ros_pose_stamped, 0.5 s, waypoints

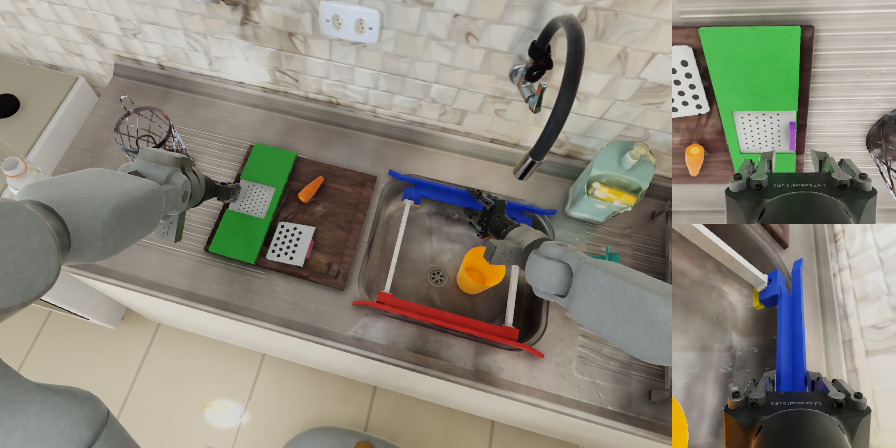R 708 -57 132, 69 49 -53, 61 0 79, 35. L 554 446 197, 50 -1 -87, 1 100 0, 43. Camera 173 102 1025, 40 11 -91, 27 -96 0
right_pose: {position: {x: 0.7080, y: -0.0566, z: 0.1319}, orientation: {x: 0.535, y: 0.692, z: 0.464, w: 0.140}}
right_gripper: {position: 0.0351}
left_pose: {position: {x: 0.5541, y: 0.4459, z: 0.1965}, orientation: {x: 0.006, y: 0.967, z: -0.002, w: 0.256}}
left_gripper: {position: 0.0434}

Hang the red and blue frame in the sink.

right_pose: {position: {x: 0.7073, y: -0.0548, z: 0.1189}, orientation: {x: 0.534, y: 0.693, z: 0.464, w: 0.140}}
right_gripper: {position: 0.0000}
left_pose: {position: {x: 0.5541, y: 0.4460, z: 0.1963}, orientation: {x: 0.006, y: 0.967, z: -0.002, w: 0.256}}
left_gripper: {position: 0.0436}
